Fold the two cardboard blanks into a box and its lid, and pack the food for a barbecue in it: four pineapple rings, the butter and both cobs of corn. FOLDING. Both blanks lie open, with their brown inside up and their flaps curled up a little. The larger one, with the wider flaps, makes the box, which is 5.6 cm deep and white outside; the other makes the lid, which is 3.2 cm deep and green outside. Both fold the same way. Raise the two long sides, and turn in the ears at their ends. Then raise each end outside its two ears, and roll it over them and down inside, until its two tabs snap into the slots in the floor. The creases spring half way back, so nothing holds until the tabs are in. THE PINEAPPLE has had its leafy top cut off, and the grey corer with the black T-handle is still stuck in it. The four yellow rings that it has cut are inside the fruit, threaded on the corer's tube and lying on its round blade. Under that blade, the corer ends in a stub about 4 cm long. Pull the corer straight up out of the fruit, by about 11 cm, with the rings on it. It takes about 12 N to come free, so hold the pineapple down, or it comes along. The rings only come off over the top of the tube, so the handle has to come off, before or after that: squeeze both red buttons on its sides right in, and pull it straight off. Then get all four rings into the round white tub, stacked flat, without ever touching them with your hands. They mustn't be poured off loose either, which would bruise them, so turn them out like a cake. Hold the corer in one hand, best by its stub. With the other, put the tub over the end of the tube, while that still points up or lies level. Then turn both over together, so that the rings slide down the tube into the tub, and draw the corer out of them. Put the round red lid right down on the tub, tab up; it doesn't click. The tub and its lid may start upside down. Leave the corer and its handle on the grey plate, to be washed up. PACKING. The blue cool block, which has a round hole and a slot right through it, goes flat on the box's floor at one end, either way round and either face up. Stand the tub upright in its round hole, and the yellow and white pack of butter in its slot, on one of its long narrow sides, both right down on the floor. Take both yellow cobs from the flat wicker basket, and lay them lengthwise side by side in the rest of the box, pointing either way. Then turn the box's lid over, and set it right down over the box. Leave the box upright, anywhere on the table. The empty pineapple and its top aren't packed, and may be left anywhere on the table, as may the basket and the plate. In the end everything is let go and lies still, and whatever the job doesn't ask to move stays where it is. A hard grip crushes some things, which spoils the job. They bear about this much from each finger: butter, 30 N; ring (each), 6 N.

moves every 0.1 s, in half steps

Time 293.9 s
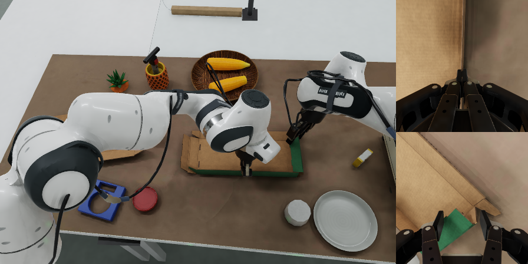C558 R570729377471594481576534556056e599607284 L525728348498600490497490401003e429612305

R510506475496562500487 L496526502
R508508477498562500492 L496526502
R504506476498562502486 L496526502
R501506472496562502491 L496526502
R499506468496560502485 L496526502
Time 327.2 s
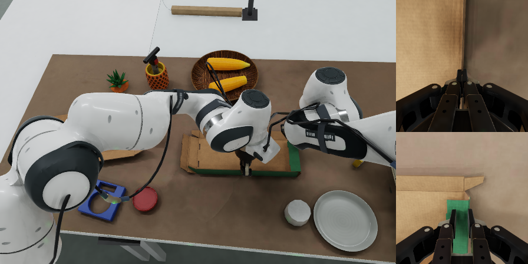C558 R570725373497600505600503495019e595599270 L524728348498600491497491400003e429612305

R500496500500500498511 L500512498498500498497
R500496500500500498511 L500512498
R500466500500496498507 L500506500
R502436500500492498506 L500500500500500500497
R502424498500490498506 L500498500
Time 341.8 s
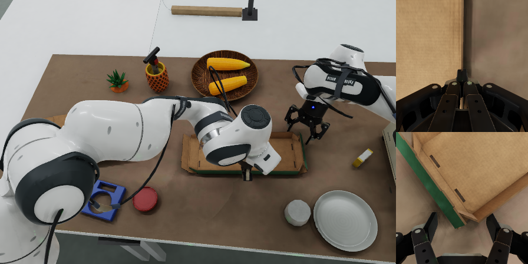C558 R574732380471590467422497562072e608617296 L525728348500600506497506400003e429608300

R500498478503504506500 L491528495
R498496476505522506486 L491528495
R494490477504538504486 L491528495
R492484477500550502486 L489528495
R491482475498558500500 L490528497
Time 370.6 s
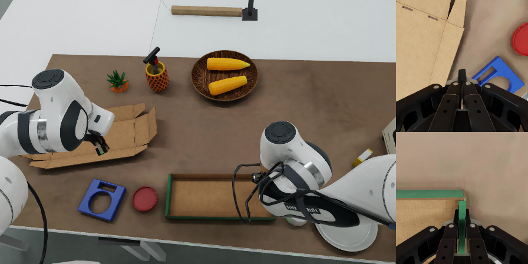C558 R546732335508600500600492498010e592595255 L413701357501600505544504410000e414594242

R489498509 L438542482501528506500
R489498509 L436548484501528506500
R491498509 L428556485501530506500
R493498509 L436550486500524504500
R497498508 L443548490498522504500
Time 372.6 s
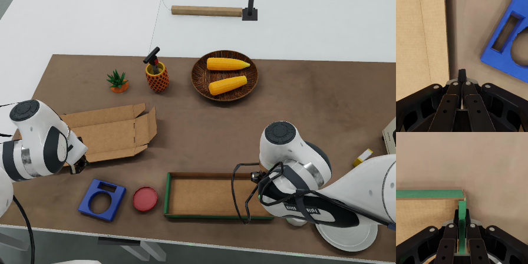C558 R545732336507600502600493497010e592595255 L392718353500600507513507401000e410593247

L490506499
L492504501
L496502502
hold
L500498504
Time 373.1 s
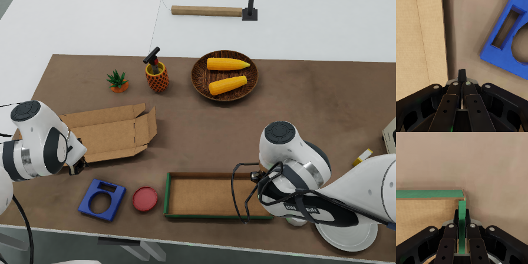C558 R545732336507600502600493497010e592595256 L391719353499600506512506401000e409593248

L500496504
hold
hold
hold
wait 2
L500524502
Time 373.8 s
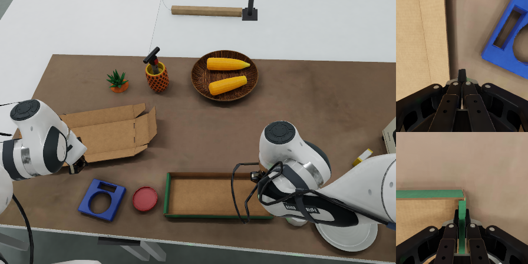C558 R545732336507600502600493497010e592595256 L391719353499600507513507401000e409593250

L499550508
L498568518
L498580524500498500500
L496562545504498500500
L494538563506498499500
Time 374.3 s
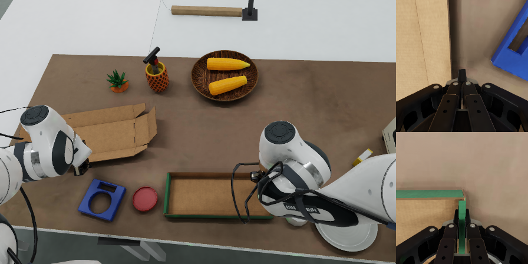C558 R545732336507600502600493497010e592595256 L390729357498600507513507401000e408593261

L494516581508498499500
L493506589508498499500
L495504593508498499500
L497504591508500499500
L501506566508500497500
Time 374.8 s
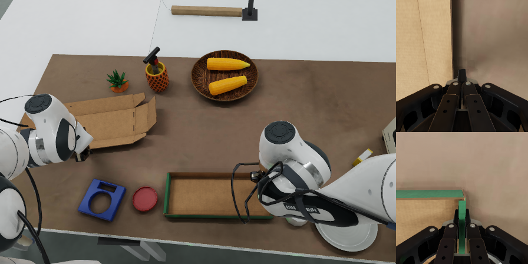C558 R545732336507600502600493497010e592595256 L387730372497599511513512402000e406594272

L505496530518500498500
L508484497528500501500
L504474483538500502514
L499468474544500502509
L493462471549500503515
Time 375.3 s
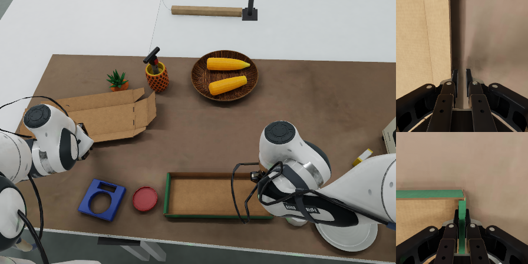C558 R545732336507600502600493497010e592595256 L386729376495596527513528405014e406594272

L489460469549502505500
L487462469549502505513
L487464471549502505506
L496474476537502504506e438502468
L502482478524502502500e449502475
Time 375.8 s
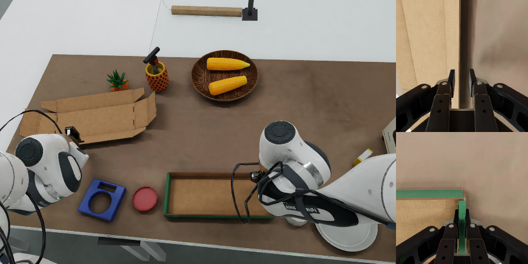C558 R545732336507600502600493497010e592595256 L382723375491584553512554417023e402593266

L510490479514504499500
L510492481508504497500
L507492485506502497500
L505492485
L505492485
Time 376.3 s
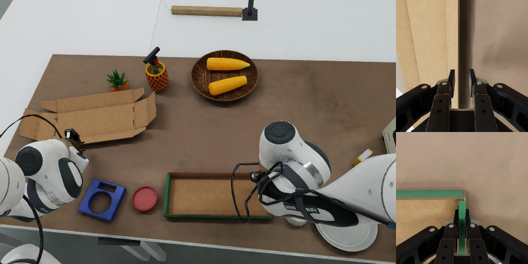C558 R545732336507600502600493497010e592595256 L382723373491582557512557419023e399593266

L505494487
L503496492
L502496496
hold
hold
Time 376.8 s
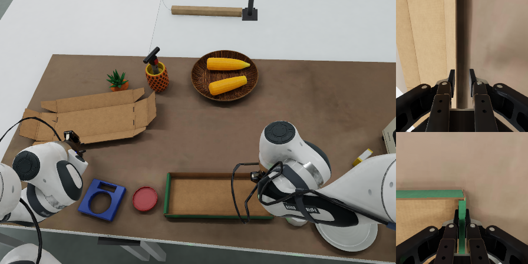C558 R545732336507600502600493497010e592595256 L383722372493581558512558420023e397593263

hold
hold
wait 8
L498502502
L496500502
hold
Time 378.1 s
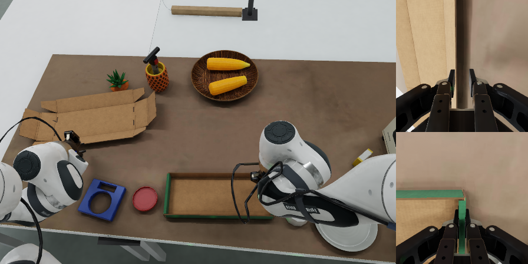C558 R545732336507600502600493497010e592595255 L383722372492581558511558420023e397593264

hold
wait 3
L496514517500502500500
L491528531
L493526531
L494528537e509510569
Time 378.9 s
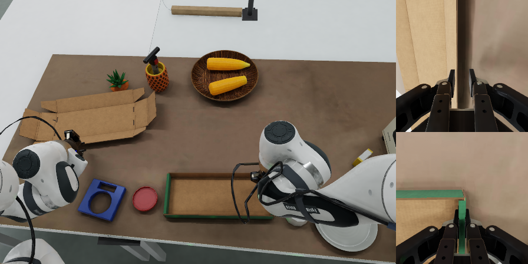C558 R545732336507600502600493497010e592595255 L382724374493581558512558420023e396594268

L494526541
L499518534e497510553
L502518536e485514548
L502520536e474514545
L503522532
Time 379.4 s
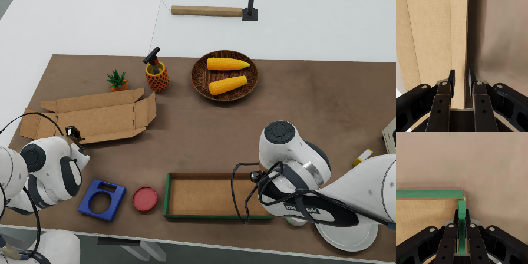C558 R545732336507600502600493497010e592595255 L380727380490581558512559420023e396596276

L506520521500506498500
L506522518500506496500
L500522516500506496500
L500522520
L504522522
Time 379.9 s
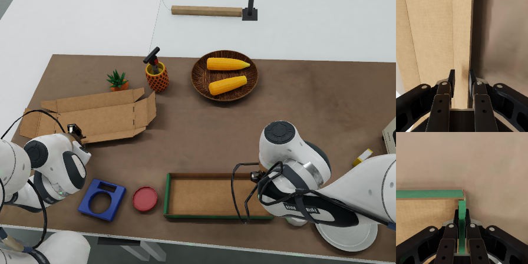C558 R545732336507600502600493497010e592595255 L380728383491581558511558420023e394597279

L504522522
L506518518
L503516514
L503514510500504498477
L501512508500504500477
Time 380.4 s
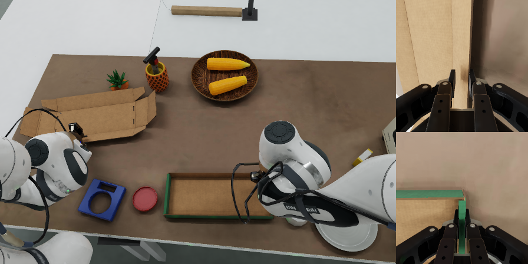C558 R545732336507600502600493497010e592595255 L380729384492581558511558420015e392598281

L503512506500504500479
L502514504500502498493
L504518500500502498493
L504518498498502496493
L506518495
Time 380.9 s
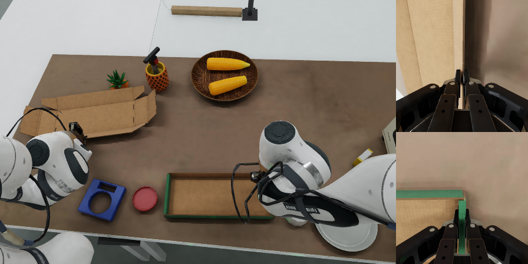C558 R545732336507600502600493497010e592595255 L380728386491580559510560421007e392598282

L506520495
L505520493
L505520493496502496494
L505520493496502496494
L505520493496502496494
L505520493496502496494
L505520493496502496494
L505520493496502496494
L505520493496502496494
L505520493496502496494
L505520493496502496494
L515508488489502495494
L526496483483502496494
L538486478477502494494
L543478471474502497494
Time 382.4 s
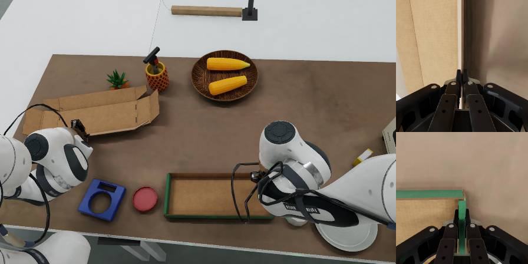C558 R545732336507600502600493497010e592595255 L383727387494581558511558419005e393597280

L540480462470502499500e574476436
L538484456466502501500e562478433
L546492453462504502500e548482437
L557498450458506502500e538486442
L565502449454508503497e533488446
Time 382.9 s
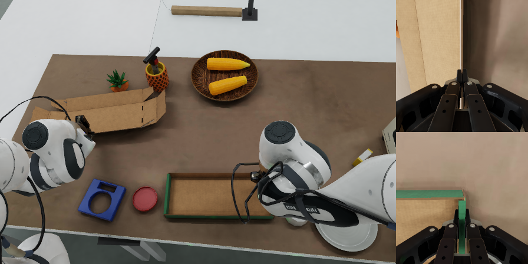C558 R545732336507600502600493497010e592595255 L390722386498585552510552415004e399594272

L571506449450510505497e532490455
L573508446450510507497e528492463
L569510445450510507497e523494472
L557512448456508506497
L541518452464506506497
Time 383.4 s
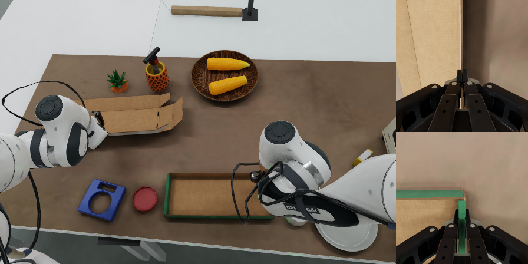C558 R545732336507600502600493497010e592595255 L404719383501594534502534406004e403593267

L528526455470504505497
L512530459475502507497
L508532459476500504497
L508532461478500504497
L510532461478500504497
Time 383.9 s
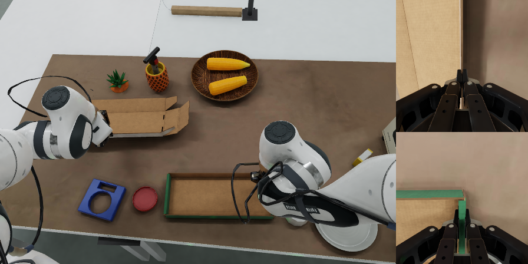C558 R545732336507600502600493497010e592595255 L408718382502596527499527404004e404593266

L514532462478500504497
L516532462478502504497
L514532464478500504497
L509532465480500504497
L505534467482498504497
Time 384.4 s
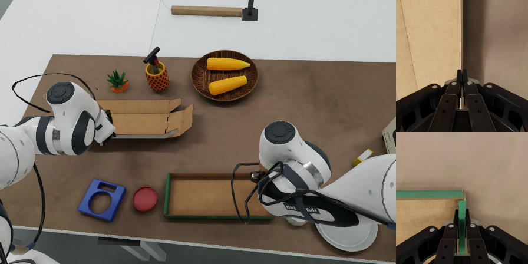C558 R545732336507600502600493497010e592595255 L411717381502597524496524403004e404593266

L501534468484496504497
L499536468484496504497
L499536468484496504497
L499536468484496504497
L497532474488496503497
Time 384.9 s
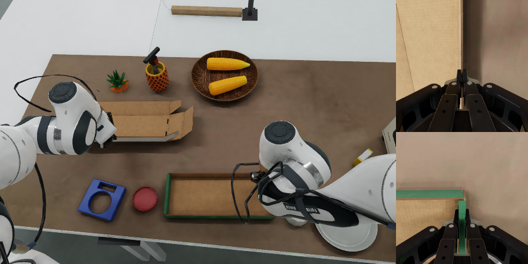C558 R545732336507600502600493497010e592595255 L411720379501598520497520402004e405593267

L496524482492498503497
L495514490
L495506494
L496498498
L498496500
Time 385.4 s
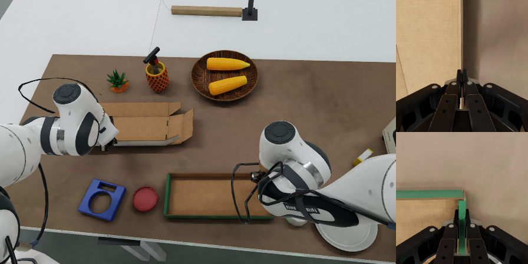C558 R545732336507600502600493497010e592595255 L411722377500599517498517401004e406593269

L498496500
L498496500
L498496500
L498496500
L498496500
L498496500
L500496500
L500496500
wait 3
